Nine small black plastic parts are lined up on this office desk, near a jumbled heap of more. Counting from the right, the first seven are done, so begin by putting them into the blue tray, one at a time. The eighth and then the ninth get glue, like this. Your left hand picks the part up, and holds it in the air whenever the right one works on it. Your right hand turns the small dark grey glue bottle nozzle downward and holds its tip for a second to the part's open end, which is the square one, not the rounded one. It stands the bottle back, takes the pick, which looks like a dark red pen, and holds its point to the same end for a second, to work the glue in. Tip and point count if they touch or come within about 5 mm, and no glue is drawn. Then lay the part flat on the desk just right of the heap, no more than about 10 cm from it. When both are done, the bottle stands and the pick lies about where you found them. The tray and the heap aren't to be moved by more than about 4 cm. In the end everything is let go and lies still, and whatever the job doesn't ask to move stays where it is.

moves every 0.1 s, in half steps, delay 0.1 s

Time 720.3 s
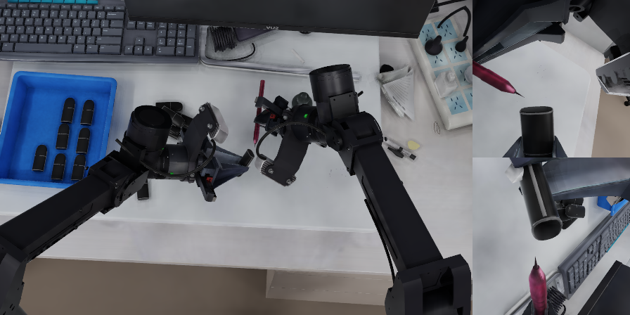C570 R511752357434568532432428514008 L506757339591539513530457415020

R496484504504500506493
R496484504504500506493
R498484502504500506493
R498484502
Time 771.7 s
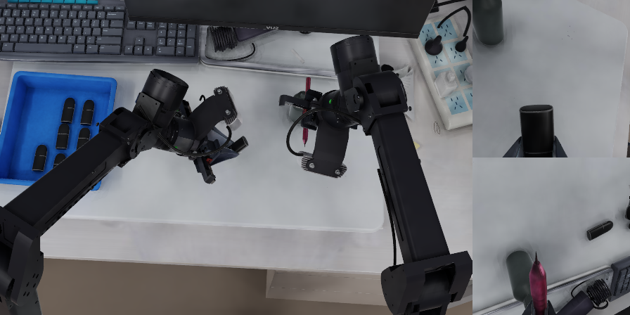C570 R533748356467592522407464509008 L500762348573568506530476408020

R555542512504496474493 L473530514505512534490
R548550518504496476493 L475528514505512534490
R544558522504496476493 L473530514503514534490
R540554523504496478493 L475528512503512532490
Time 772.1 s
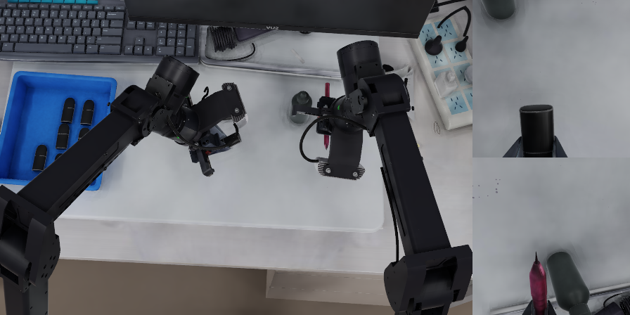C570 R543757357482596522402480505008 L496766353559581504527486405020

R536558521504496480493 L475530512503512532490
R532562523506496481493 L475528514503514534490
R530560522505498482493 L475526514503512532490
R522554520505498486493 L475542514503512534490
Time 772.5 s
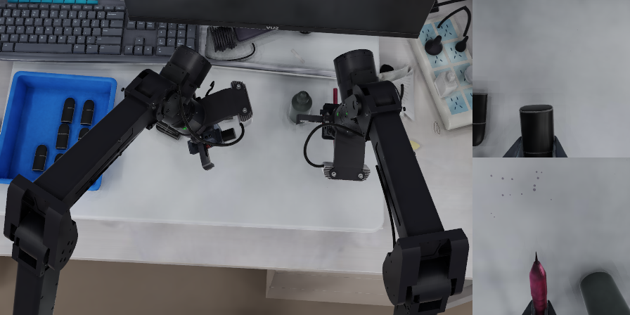C570 R548769360493597523400492502008 L493769357544590504521493403020

R514550519505498488493 L477558518505514538490
R507540515503500492493 L483556511502512530490
R505528510503500494493 L484542503500508520490
R504514506 L488524501499504512490
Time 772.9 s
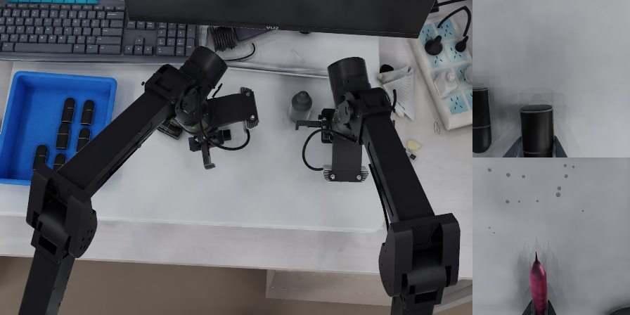C570 R550778362499597524400498501008 L491777361529596504515500401020

R504510506 L490516501501502508490
R504504506 L492512499498502506490
R504502502 L494510497
R504500502500500498516 L494508497498500506514
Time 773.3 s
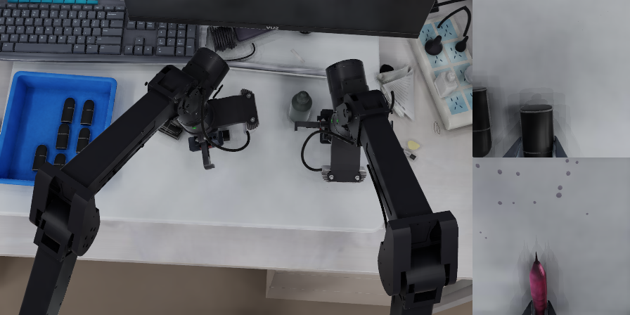C570 R550779363499597525400499501008 L490779361526596504514501401020

R504500502500500498516 L494506497498500506510
R506500500500500498513 L494506495498500504506
R506502500 L492508495
R506502500 L492508495
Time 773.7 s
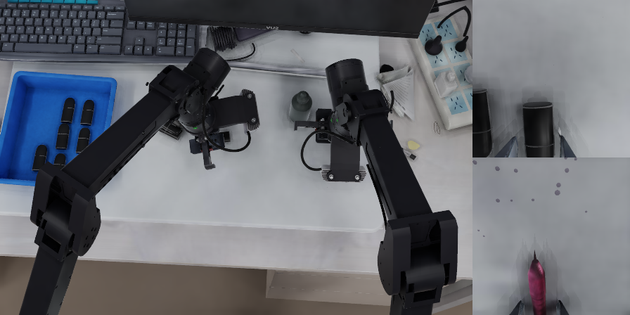C570 R550779363499597525400499501023 L491779361526597505514501401029

R506502500 L494504497
R506500500 L494504497
R509454483502500498509 L487466485498500502507
R511408469504500498509 L480428474498500500507
R519384440514500497525 L464410455499500492516
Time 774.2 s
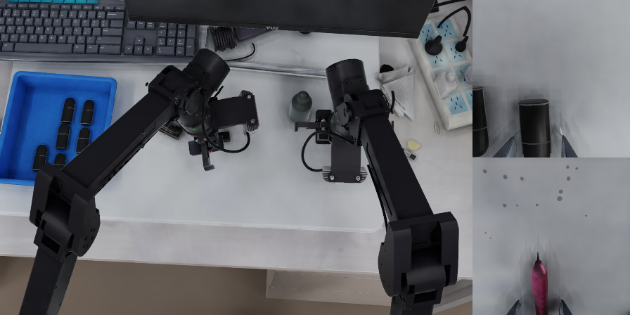C570 R550776362500597524400499501028 L490777360525597504514501401033

R524388424522500498521 L457414443501500484512
R529408415524500498531 L451430436500502480519
R528418421526500498522 L453438438502502478514
R518448456518500499512 L466454453501502482518
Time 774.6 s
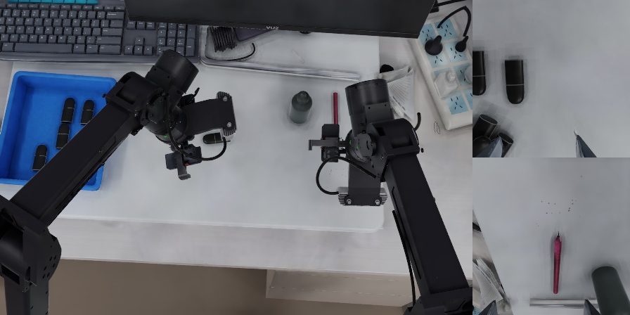C570 R554757347500593536400500501063 L482761350536593506514501401055

R509478489508502499500 L479472470499502488512
R504500502 L486488479499502492506
R504502502 L486492481
R504500502 L491490485500502496500
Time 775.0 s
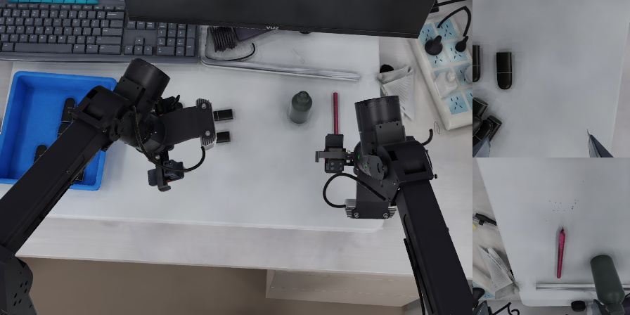C570 R556752344500591541400500501069 L478755345543590507514501401069

R504500502 L491492487498502496500
R504500502 L491494485498500496500
R504500502 L489492485
R504500502 L491494487498500496500
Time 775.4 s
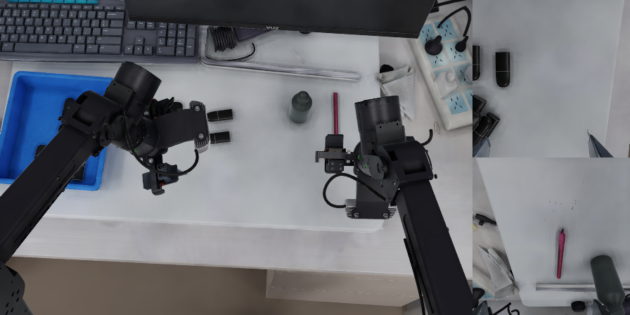C570 R556752343500591541400500501069 L477753343546589508514502401069

R504500502 L493498491
R504498502 L495502492
R504498502 L498504494
R504498502 L498504494
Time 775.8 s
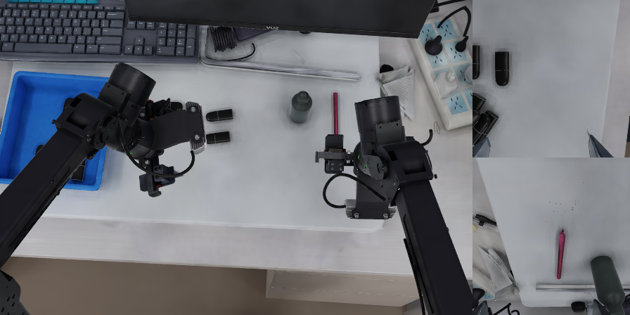C570 R556752343500591540400500501069 L477752342547588508515502401069

R504498502 L498504496
R504498502 L498502496
R504498502 L498502494
R504498502 L498502494
L498502496
L498502494
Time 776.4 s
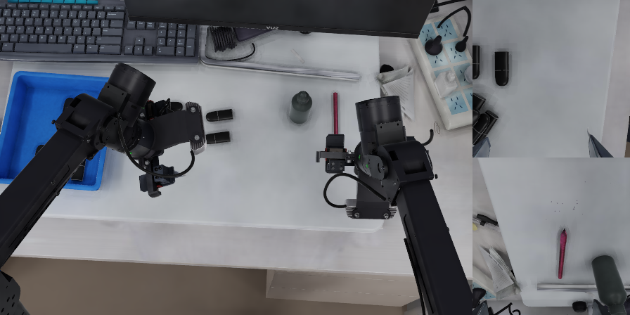C570 R556752343500591541400500501069 L477752342547588508515502401069

L498502494
L498502496
L498502496
L498502494
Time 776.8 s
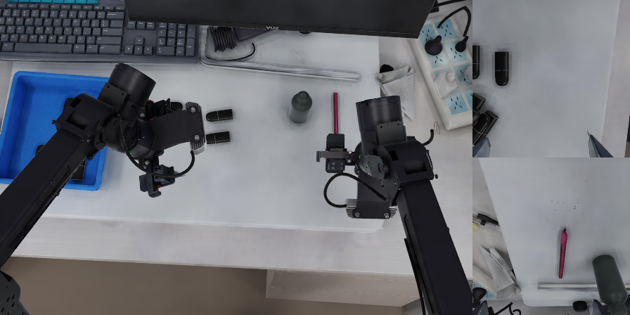C570 R556752344501591541400500501069 L477752342547588508515502401069

L498502494
L498502496
L498504496
L498502494
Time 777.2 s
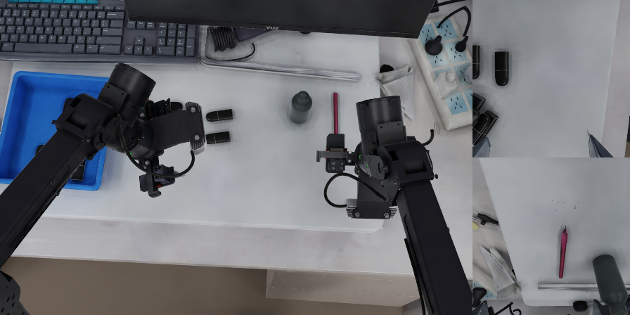C570 R556752344501591541400500501069 L477752342547588508515502401069

L498502494
L498502496
L498502496
L498502494
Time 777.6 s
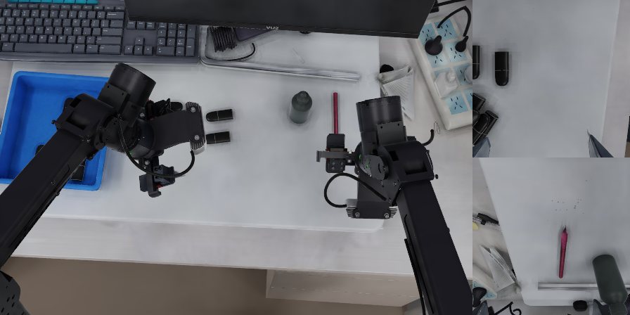C570 R556752344501591541400500501069 L477752342547588508515502401069

L498502494
done
